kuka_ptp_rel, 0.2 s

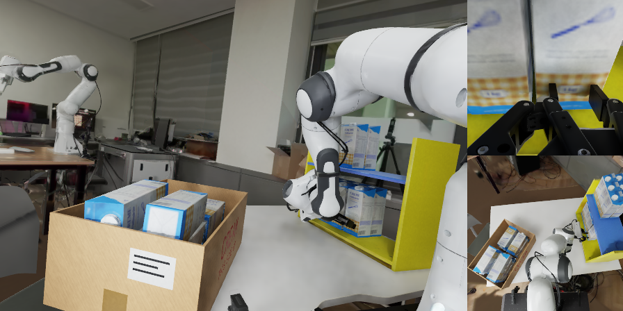R joints 4 69 -27 -85 -71 137 -38, 632 -389 68, 6 -92 -38, -100 -6 -1, 39. Camera -176 382 359, 96 -29 -7, -28 -95 12

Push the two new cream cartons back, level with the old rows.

PTP_REL {A1 2.94, A2 -2.47, A3 0.43, A4 -3.52, A5 0.56, A6 -1.34, A7 0.78}
GRIP(40.1)
